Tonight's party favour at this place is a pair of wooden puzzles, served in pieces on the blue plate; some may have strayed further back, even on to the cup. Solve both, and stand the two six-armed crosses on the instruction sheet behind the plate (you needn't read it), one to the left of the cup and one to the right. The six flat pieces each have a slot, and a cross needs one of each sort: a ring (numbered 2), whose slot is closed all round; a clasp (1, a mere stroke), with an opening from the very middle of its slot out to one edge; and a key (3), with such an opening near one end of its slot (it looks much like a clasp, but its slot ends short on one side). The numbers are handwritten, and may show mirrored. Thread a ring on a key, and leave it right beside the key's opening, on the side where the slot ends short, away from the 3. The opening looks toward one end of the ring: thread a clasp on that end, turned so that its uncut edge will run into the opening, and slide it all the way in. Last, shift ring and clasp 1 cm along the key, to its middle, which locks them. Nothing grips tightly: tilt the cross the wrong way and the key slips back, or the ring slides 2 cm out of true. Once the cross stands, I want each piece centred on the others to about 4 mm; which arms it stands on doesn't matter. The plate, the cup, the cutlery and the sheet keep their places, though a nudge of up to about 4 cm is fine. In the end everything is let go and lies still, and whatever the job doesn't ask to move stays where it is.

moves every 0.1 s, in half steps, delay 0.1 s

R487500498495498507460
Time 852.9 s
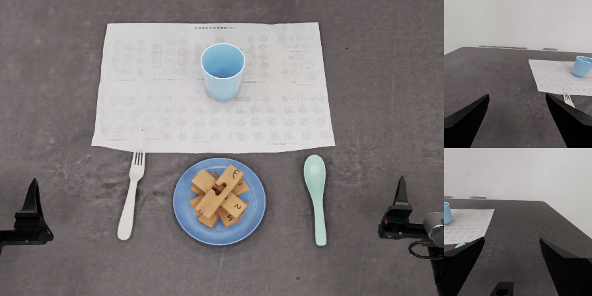C563 R577651314510522597600497491089 L424653314501524597600494500088

R472498497492496511460
R452496495482496522472
R439494493476496530491
R425494491469498537500
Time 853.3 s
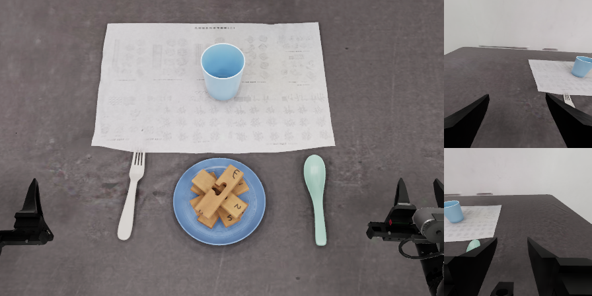C563 R568650314501534594600507496047 L424653314501524597600494500088

R418496488464500540500
R410496488458504541500
R409496486455506539500
R406498487450510536500
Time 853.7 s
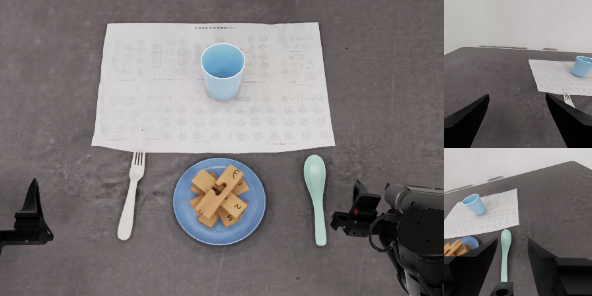C563 R549649312488557581595529494047 L424653314501524597600494500088

R406500487446512530500
R406504484444514524500
R405506481444516516500
R411508480444520506500
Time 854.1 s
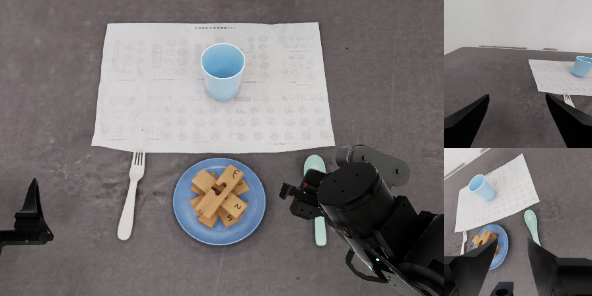C563 R530649310483579558589538475047 L424653314501524597600494500088

R415510481446522500500
R421512480450524491500
R425514481453524483500
R432516481461526475500
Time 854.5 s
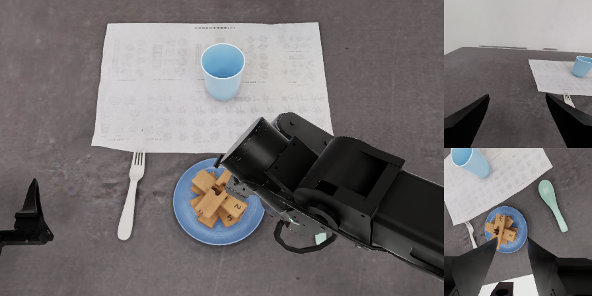C563 R512649309491594532585524454047 L424653314501524597600494500088

R438520480468526470500
R448524483478522469500
R460526487484518474500
R479532492491510481500
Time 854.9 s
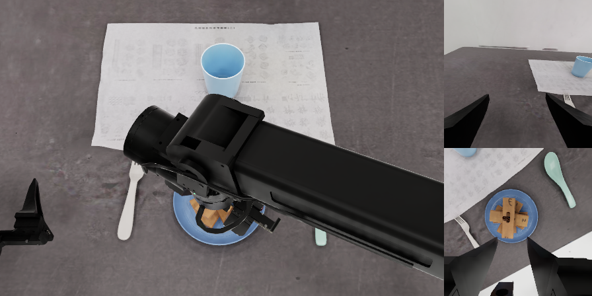C563 R498653307509598517581503441047 L424653314501524597600494500088

R488538496495506489500
R498526499497502493500
R500512500
R504506498
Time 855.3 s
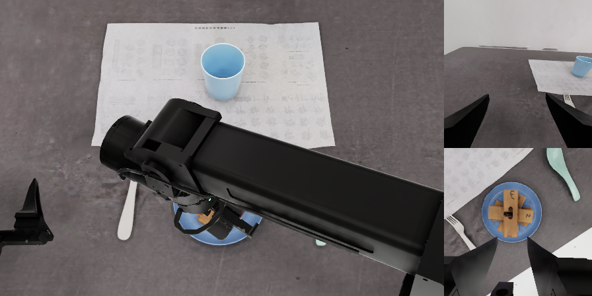C563 R496657307511598515580500439047 L424653314501524597600494500088

R505506496
R505506496
R505506496
R505504496
R504502498
hold
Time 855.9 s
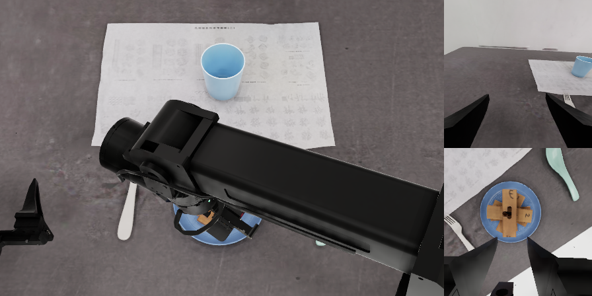C563 R496657307513598515580499439047 L424653314501524597600494500088

hold
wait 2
R489506502
R479512502501496498500
R485526504
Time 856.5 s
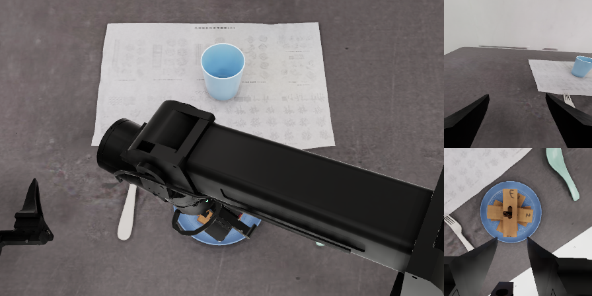C563 R495659307514598515580498440047 L424653314501524597600494500088

R497536508
R503538510
R503534510
R500518507
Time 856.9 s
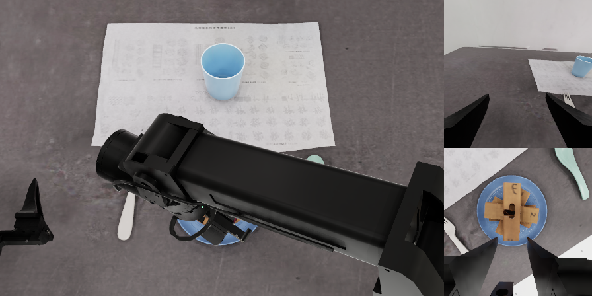C563 R495665307514598515580497441047 L424653314501524597600494500088

R498508506
R499502504
hold
hold
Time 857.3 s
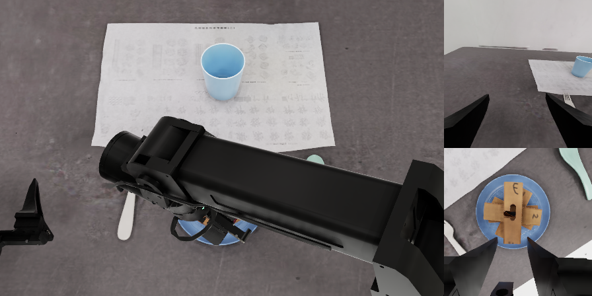C563 R495666308514598515580498441047 L424653314501524597600494500088

R500502503500500500460
R499500502500500500460
R500500500500500500468
R500498500500500500473
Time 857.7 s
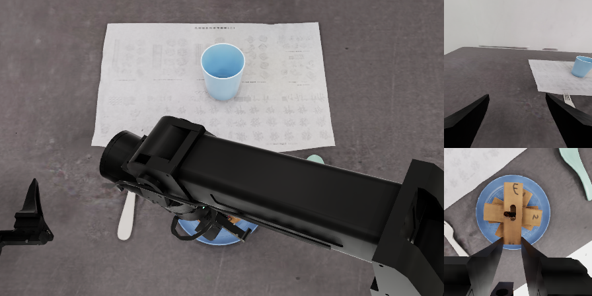C563 R495666308514598515580498441028 L424653314501524597600494500088

R500498500500500500473 L512500501494506508460
R498496499500500500473 L524500500488514516460
R507472500 L545496503479526529473
R518452503 L558494505473534542492
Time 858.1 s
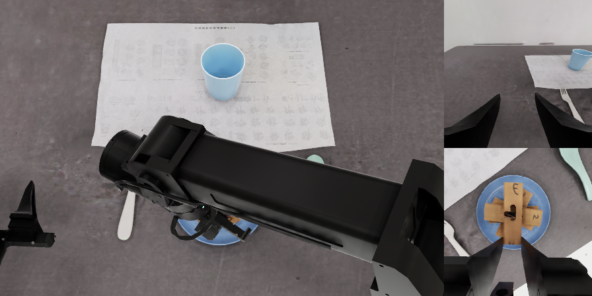C563 R495665308514598515581498441028 L429653314508533594600503491048

R547438507491472499490 L568496504470542550500
R570432508481444496490 L571498504470546552500
R581444507475424494490 L575502502470552555500
R580460501473414496490 L578502501470556555500
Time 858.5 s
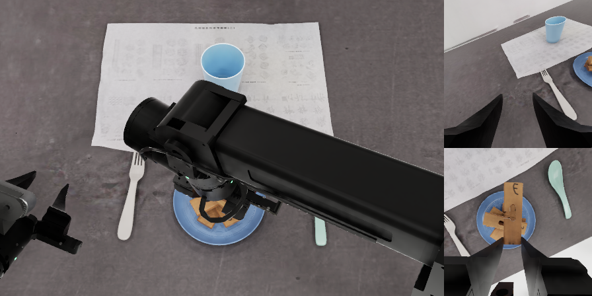C563 R506654311513599510593492464028 L444652315521556580586529458047

R576470500474410501490 L582504502470562555500
R572472502477410505490 L586506500470568555500
R571474504480412510490 L588508497469574554500
R571476504483412513490 L588508494470576552500
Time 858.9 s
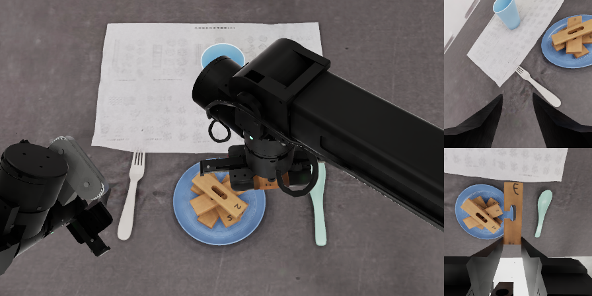C563 R522649313509600501598491519027 L461652316525579557546542422047

R568480504488414516490 L588510494470578550500
R565482505490414517490 L587512491469580547500
R563482505493416520490 L583516490469582544500
R561484504497416522490 L580518488467582543500
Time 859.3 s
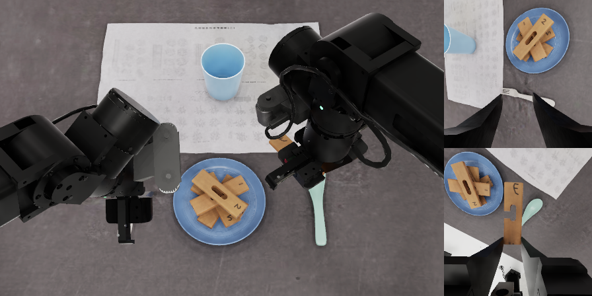C563 R537646315502600496576501565027 L480653317519593530490532406047

R561484504501418523490 L574522486467578540500
R558484505504418525490 L568526484468576538500
R557486506509420526490 L555530485472562529500
R555486505511420525490 L546534484477548523500
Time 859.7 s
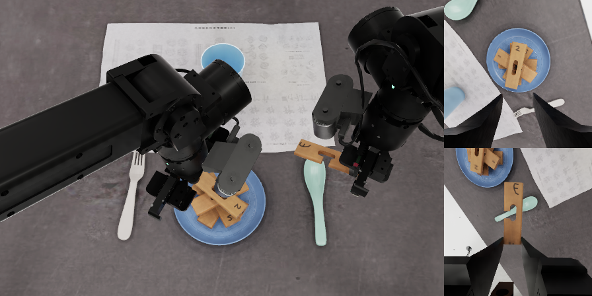C563 R552644317492600496537507593027 L495657318506600508443510418047

R545486503512430521490 L529536487482526514500
R535488503513438519490 L518542488490510507500
R522490501510454517490 L507528487492502504500
R513492499508464516490 L504516491494500501500
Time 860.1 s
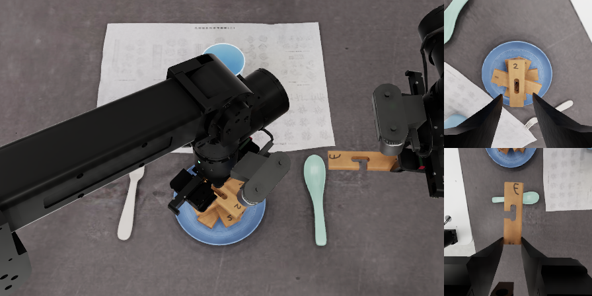C563 R562643319486599498500502600027 L500662317501600503434503425047

R498492499505480513490 L499510492494500501500
R490492497503490510490 L499508492493500503500
R485492497501496508490 L499506492493500503500
R485494497501500508490 L497508490493500503500
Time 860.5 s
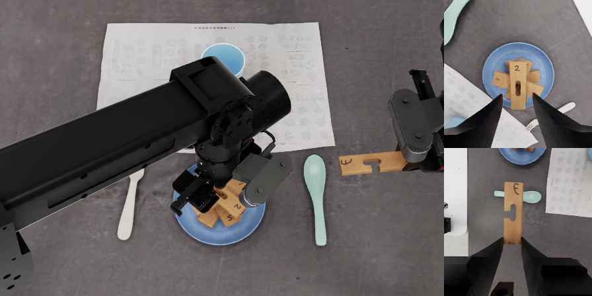C563 R564643319484599498491501600027 L500662317501600503434503425047

R485494497501500508490 L497508490
R487492498501500508490 L499504494
R490494497501500506490
R494496498
